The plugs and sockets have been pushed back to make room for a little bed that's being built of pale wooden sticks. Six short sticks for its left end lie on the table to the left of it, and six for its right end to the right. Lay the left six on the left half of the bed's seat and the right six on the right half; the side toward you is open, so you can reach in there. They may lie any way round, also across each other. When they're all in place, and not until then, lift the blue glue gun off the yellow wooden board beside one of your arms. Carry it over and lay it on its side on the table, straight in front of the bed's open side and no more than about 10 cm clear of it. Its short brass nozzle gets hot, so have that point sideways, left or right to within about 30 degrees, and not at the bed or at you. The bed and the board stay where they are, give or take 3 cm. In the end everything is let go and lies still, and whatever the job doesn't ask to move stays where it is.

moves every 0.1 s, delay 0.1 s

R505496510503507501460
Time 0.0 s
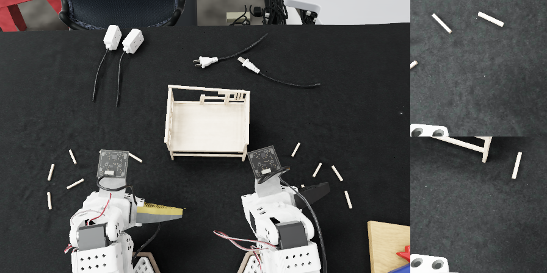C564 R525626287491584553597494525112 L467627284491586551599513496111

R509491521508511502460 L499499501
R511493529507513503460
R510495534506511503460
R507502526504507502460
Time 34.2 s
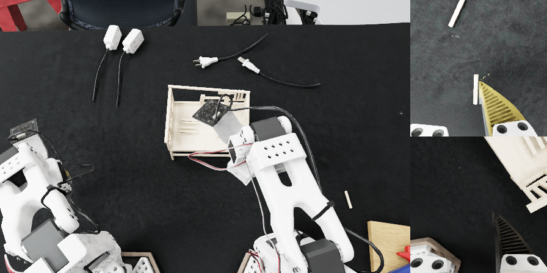C564 R524614291499600504574498567017 L450623286499600501585500553003

R554513489497527499500 L547489511503479499498
R552512489497525500500 L544489511504478499498
R554513489497523500500 L544489511504478498498
R556515489497523501500 L546489511504479497498
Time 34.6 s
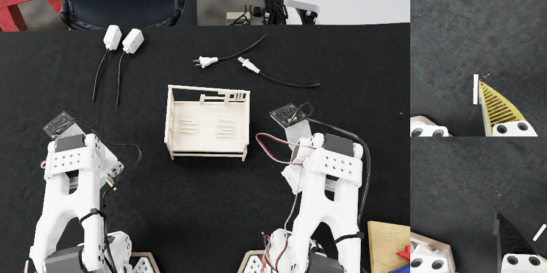C564 R546619287501600502593498537018 L469620291500600503562498578003

R550515491497521502500 L543488512504482496498
R544514492498518502500 L539489510503484496498
R531512494499512501500 L529492507501488497498
R520512496499507501500 L521494505501491497498
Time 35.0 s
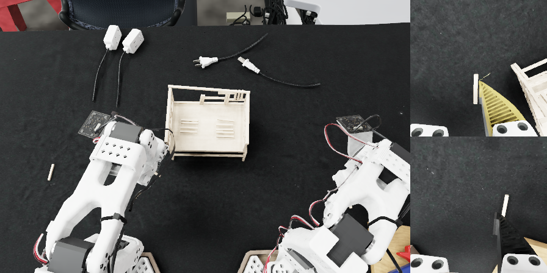C564 R563623284500600500599500513018 L484616296502600508541492591003

R509508498499503501500 L511496502501495499498
R503504498 L505498500
R501502498 L502498500
R501502498 L502498500
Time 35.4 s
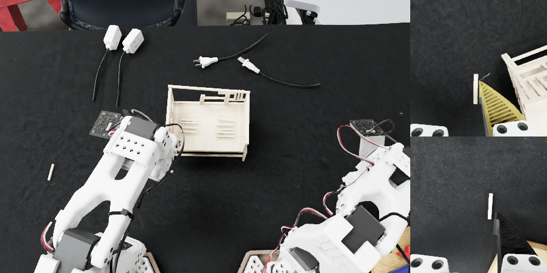C564 R565625284499600500599501511018 L486616296503600509537491592003

R501502499 L502498499
R501502499 L502499499
R501501499
hold
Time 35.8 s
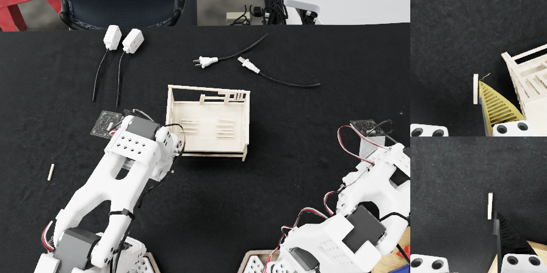C564 R565625284499600499599501510018 L486616296503600509537491592003

hold
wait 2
R501508499 L511495507501489497498
R502516498500498500500 L523492514502478495498
R499517498 L520495530501479496498
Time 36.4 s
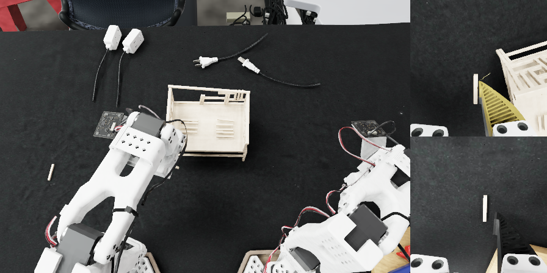C564 R567628284501600501599499512018 L491614299505599511521488597003

R498514498 L510499544500481498498
R498510499 L502505536501487499498
R498508498 L496509524502493499498
R498505499499500501482 L496507511501497500514
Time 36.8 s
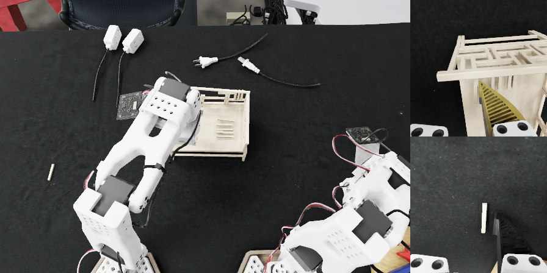C564 R567631285502600502599498512013 L494616312504599510505489599003

R496505498498500502483 L498502505501498500509
R495504497498500503491 L501493491499491499507
R496503497498500502500 L503487479498483498500
R493494498498498502500 L499490462496470497500
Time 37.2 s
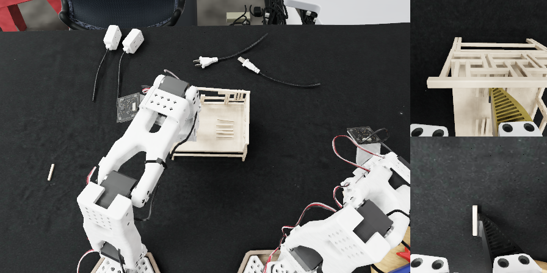C564 R568631285503600502599497512003 L494614310505599511489490599011

R490486499498497502500 L497498449493460497500
R477479504500490500498 L472505460494457499505
R467475512503483497499 L450509475495457500505
R456481513503477498498 L439512489497460501505
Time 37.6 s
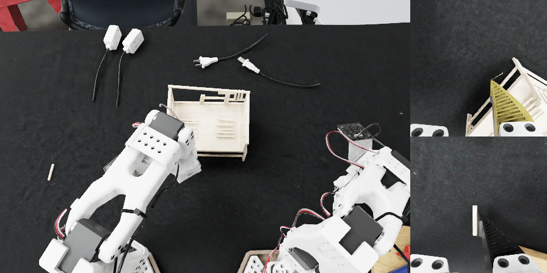C564 R559625285500600500597500526003 L484614293502600504434498575015

R453486513503475498499 L439511497498467501500
R452488512504471498499 L438510501498472501500
R453488513505468498499 L437510503499475501500
R455488512504469499499 L437512505498477500500
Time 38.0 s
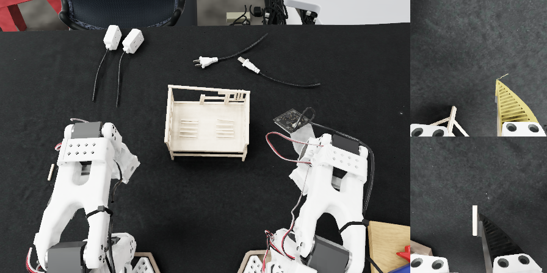C564 R539621291501600504578496562003 L458619292500600500408500539017

R457488511504471500499 L437511508499478500500
R464489511505476500499 L443511507500481500500
R468490509505480500499 L449510506500484500500
R477492506503486500499 L464509505501490500500
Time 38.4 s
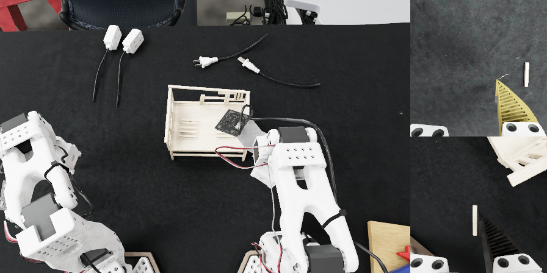C564 R524617295499600509551492585003 L435624295501600499401501511017

R483495504501490500498 L476508503501493501500
R491497502501495500499 L489505501
R496498501 L495502499
R499498500 L498500499
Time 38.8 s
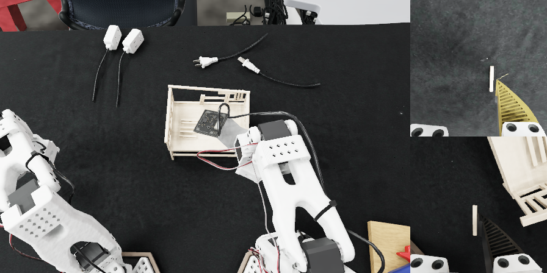C564 R520616296498600510544492590003 L430626296501600499400501506017

R499498501 L498500499
R499498500 L497500499
L498501499
hold
hold
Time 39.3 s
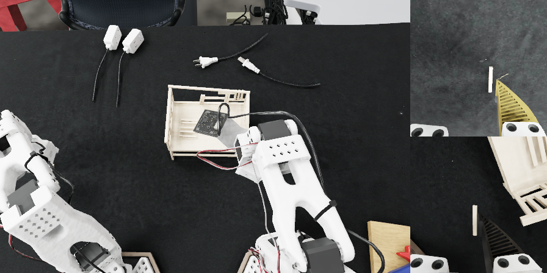C564 R520616296498600509544492590003 L430626296501600499400501505017

hold
R487494507501492500499 L498508499
R474488514503485501499 L497515497499499499500
R475493528503477499499 L499516497
R482500541503472497499 L500514498
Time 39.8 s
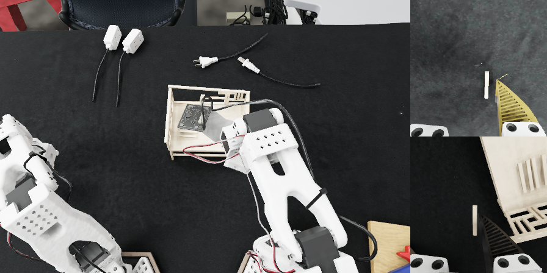C564 R512612302495599513526488596003 L428630295501600499400501505017

R492509533502479497499 L501510499
R499513521501488498499 L501508498
R502509509500495499514 L501505499500500500483
R502502504500500500510 L502504498499501499483
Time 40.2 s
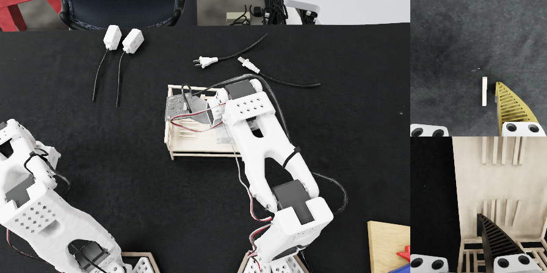C564 R509616311496599512503488599004 L427631296499600501400499504009

R500494494499506501509 L503504497498501498491
R499488487499511502500 L503504497
R497488471497521503509 L510492498499504499500
R495491458495530503508 L516480498499507499500
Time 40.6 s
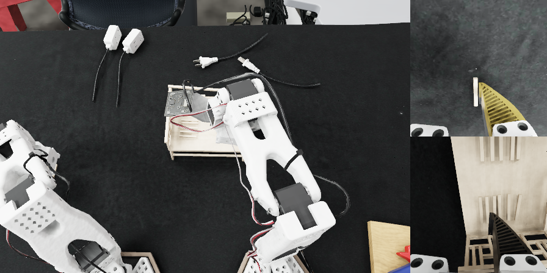C564 R509612306495599512522490597016 L428631295500600500400500505002

R511497458494535502513 L536476499500519500498
R528501463495537501509 L554477504503531502498
R541504472496535500511 L564485501502538501498
R547505480498531499506 L563487500503541501498
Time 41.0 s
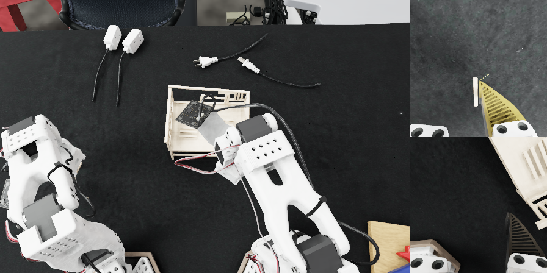C564 R518612291498600506566497575030 L448623296499600502409498542002

R544505484499525499506 L563487500503544501498
R540503487499519499500 L563487500504545501498
R532503489498514499500 L556488500504540500498
R526502491499511499500 L548489500503533500498
